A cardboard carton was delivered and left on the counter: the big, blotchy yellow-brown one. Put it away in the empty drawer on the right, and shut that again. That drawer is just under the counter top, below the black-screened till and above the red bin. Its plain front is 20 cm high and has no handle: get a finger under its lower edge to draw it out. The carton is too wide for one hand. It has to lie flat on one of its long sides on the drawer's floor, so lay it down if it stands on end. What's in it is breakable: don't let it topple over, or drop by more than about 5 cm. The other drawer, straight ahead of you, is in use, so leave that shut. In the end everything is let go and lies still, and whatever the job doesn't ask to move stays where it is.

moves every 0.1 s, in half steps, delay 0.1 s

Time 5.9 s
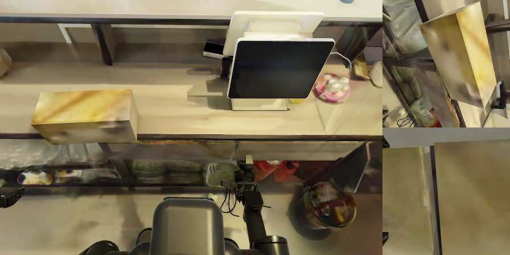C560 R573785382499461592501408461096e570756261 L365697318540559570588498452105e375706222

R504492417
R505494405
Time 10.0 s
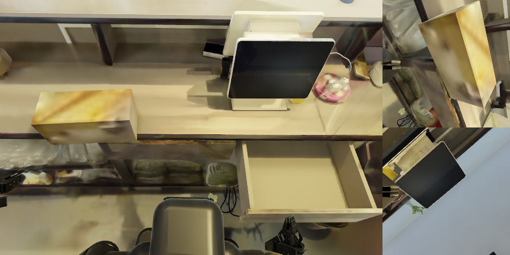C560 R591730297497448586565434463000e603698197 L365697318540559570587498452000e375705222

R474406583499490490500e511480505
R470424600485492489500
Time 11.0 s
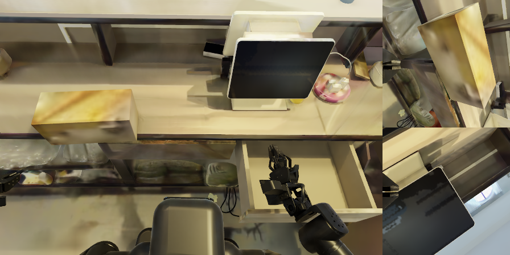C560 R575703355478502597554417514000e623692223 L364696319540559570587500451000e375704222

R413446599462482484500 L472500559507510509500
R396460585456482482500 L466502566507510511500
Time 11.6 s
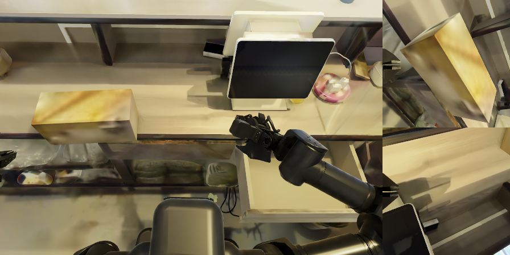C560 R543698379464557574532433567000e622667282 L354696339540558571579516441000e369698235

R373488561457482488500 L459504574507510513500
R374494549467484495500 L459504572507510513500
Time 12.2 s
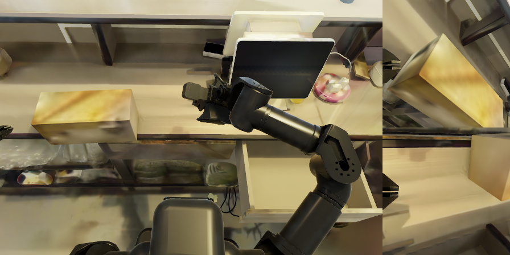C560 R503696392454576546514456588000e590653313 L344695363542557571568533434000e366686254

R362506510506484520500 L485514568501502506500
R366506509506486520500 L496516563
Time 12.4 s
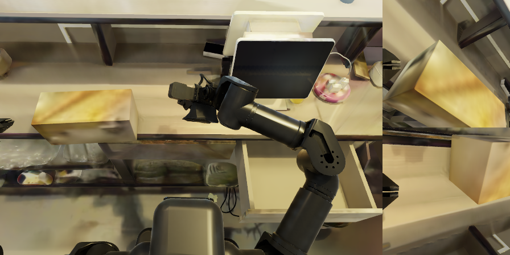C560 R489696394447572545512454588000e583655317 L342695370542556571565536433000e367681261

R368506509504486518500 L504516560
R382506510504488516500 L508514556
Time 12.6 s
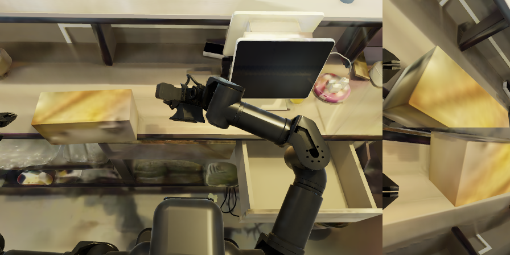C560 R475696395439567543511453588000e576658321 L342696377541557571565536433000e368678267

R394506509505490514500 L505514550
R422506508503494512500 L504510536
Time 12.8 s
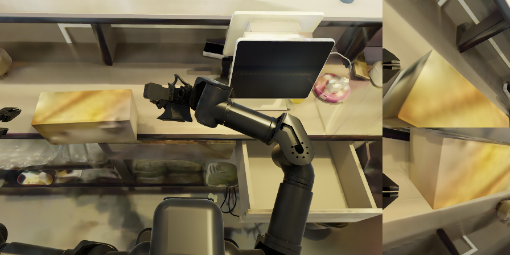C560 R463696396434562542509452587000e568660324 L343697382541557571565536433000e369676273

R444504504503494508500 L500510524
R476502504 L499506512
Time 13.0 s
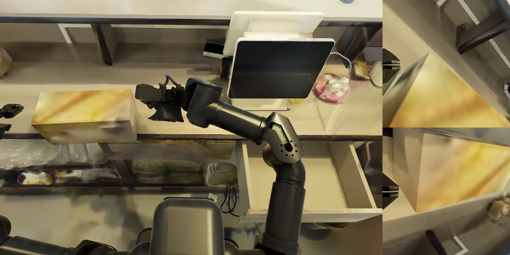C560 R455697396430559541509451586000e563662325 L343698386541557571565536433000e371675277

R492502501 L500504504
hold
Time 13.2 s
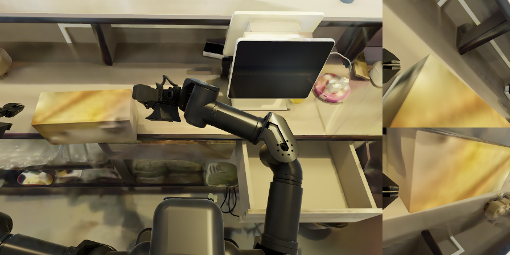C560 R454697396430559541509450586000e562663326 L343698387541557571565536433000e371675278

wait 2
R496516500 L506512501
R490532499 L512522501
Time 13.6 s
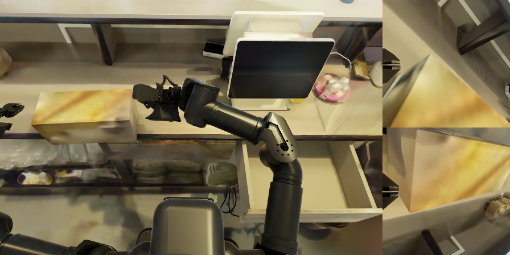C560 R453697396430558541509450586000e562663326 L344699387541557571565536433000e371675278

R484550498 L518534498
R480562496 L522540498
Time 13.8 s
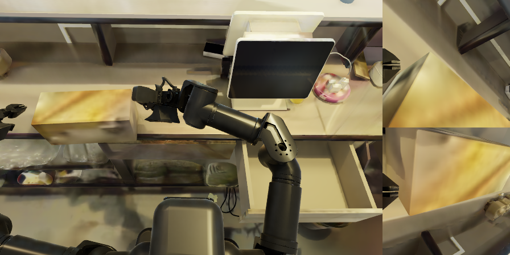C560 R452700396430558541509450586000e561665326 L345701387541557571565536434000e371676277

R477554494 L528534499
R477542494 L530526499
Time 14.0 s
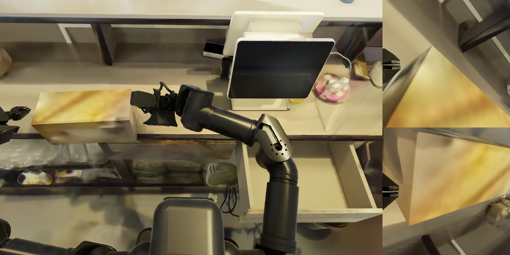C560 R450706396430558541509450586000e559668327 L347705387541557571565536434000e370677274

R476522496 L530512501
R478510498 L526504501
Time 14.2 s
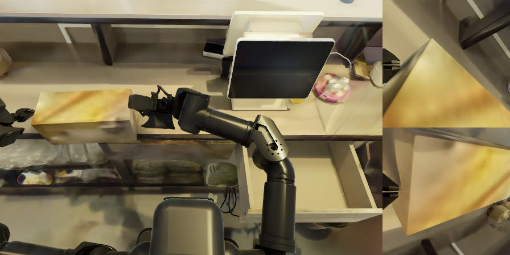C560 R447709395430558541509450586000e557669327 L350707387541558571565536433000e369678272

R482502500 L522498502
R482502498 L522498500
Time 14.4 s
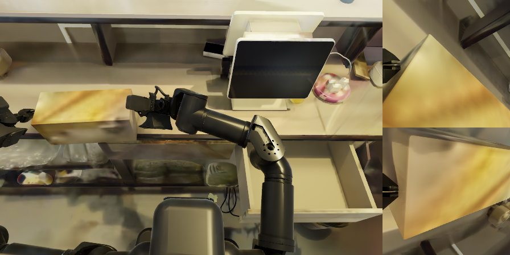C560 R446710396430559541509450586000e556670327 L351708387540558571566536434000e369679271

R485496491 L522492500
R486490485 L522486498
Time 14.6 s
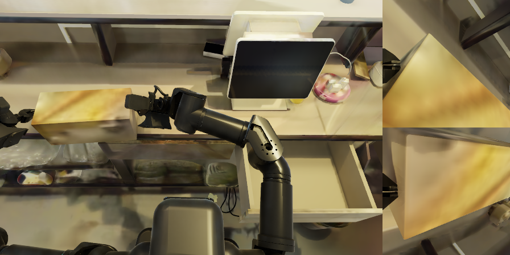C560 R445710397431559542510450586000e555670327 L351708387539558572567536435000e368679270

R488478481498498500500 L522474496500506498500
R490466479 L521462494502506498500
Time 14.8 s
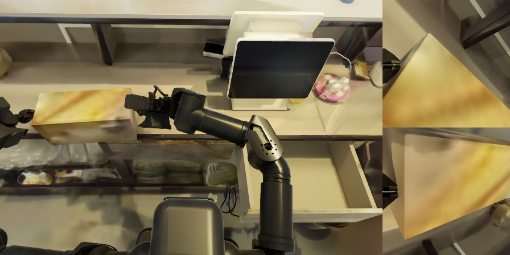C560 R446710396431560542510451587000e555669327 L352708386539559571567535434000e368679269

R488460479 L520460498504504500500
R488462481 L520464498
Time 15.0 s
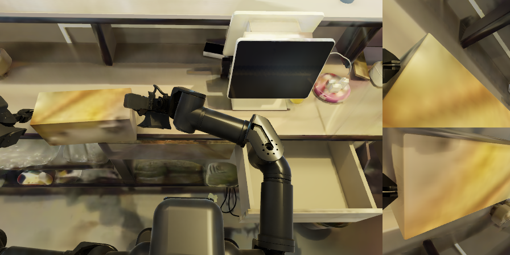C560 R446708395432560542510451587000e555668327 L352705385539559571567535434000e368679268

R489474487 L520474500502506498500
R487482489 L520482502502506498500
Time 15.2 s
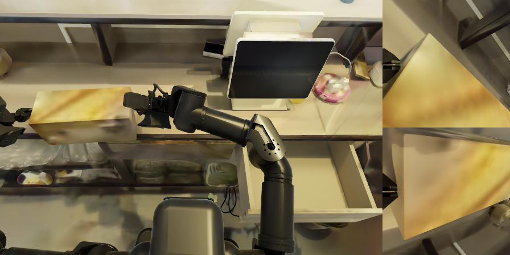C560 R446706395432560542510451587000e555667327 L352703385539558571567535435000e368678268

R487486489 L519488504
R487486489 L519488506502506500500
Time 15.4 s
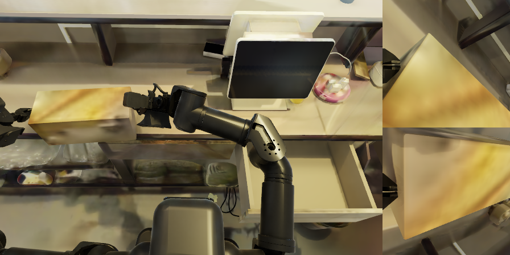C560 R446705395432560541510451587000e555667327 L352703384539558571567535434000e368678268

R487486489 L519488506502506500500
R487486489 L519488504
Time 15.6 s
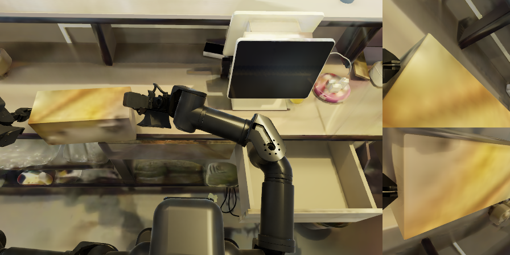C560 R446705395432560541510451587000e555667327 L352703385539558571567535434000e368678268

R487486489 L519488504
R487486489 L519488504
R487486489 L519488504
R487486489 L519488504
R487488489 L519488504
R487488489 L519488504
R487486489 L519488504
R511486489500500500500 L543488504502508498500
R535486488500502496500 L567488505499510494500
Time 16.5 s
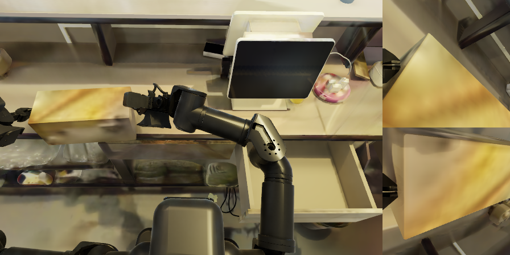C560 R447705394432561542510452587000e556666327 L353703384540559571567535434000e368678268

R567482489497506492500 L601486506497514490500
R589482487495508490500 L621484506497516490500
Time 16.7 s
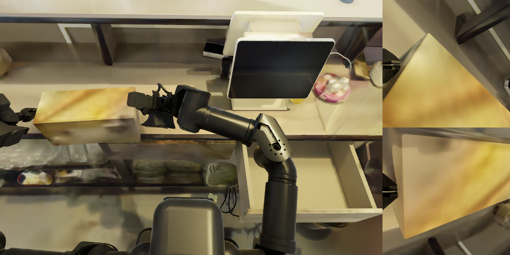C560 R453705394435563542511452587000e560665326 L359703385542559569566532432000e368679267

R607482489497508486500 L639484506495520488500
R615482488496508484500 L647484505495520488500
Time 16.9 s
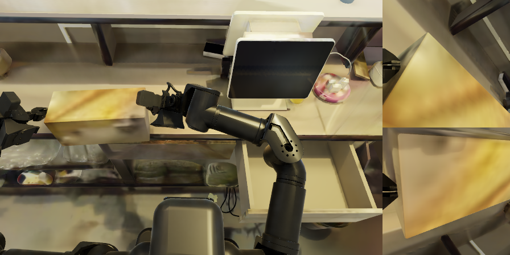C560 R464705394440567544512454588000e567662325 L370703385547559566565528429000e368679267

R620482490494510484500 L651484505493520489500
R622482492494510484500 L655486501493520489500
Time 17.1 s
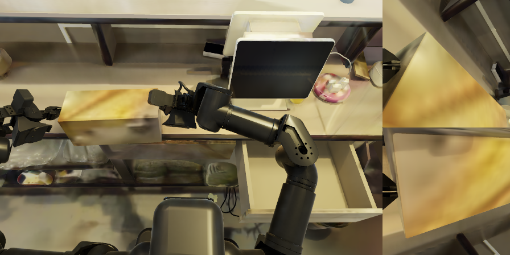C560 R477704393446572544513455589000e574659322 L383702386553558562562523425000e368678268

R622482490494508484500 L653486501491520489500
R622482492494508484500 L653490499489520489500
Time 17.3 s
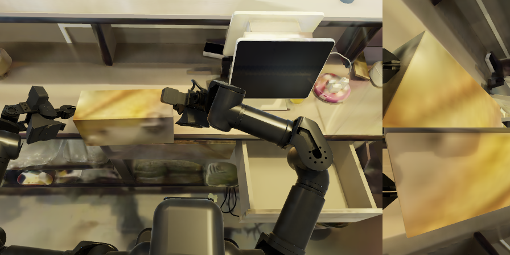C560 R491704393453577544514458589000e581656319 L396702386558558557560517422000e369676270

R619482486496510484500 L650488493491520491500
R616484478496510484500 L649490483491518491500
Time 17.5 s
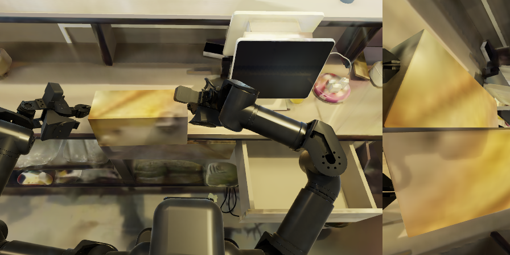C560 R504703392460580544516459590000e587654315 L410702387563558552556512418000e370674274

R611484463494506484500 L643490468491514491500
R610484455496506484500 L642490456491514491500
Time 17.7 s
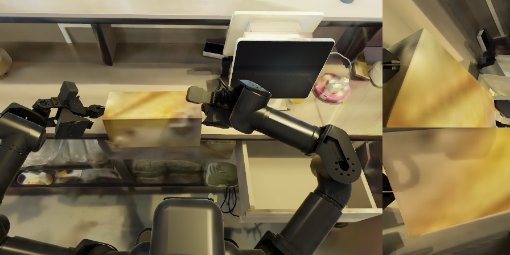C560 R518703390467584543517461590000e594652310 L423702385566558547554507416000e371673277

R607486443499504486500 L639490444493514493500
R604488435497502490500 L636490434493516495500
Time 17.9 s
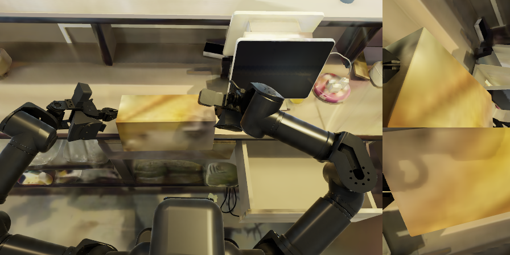C560 R530703385473587542517461591000e600651304 L436702382569557544552503415000e372672278

R602490432 L636490430498518496500
R602490434 L634488430502518498500
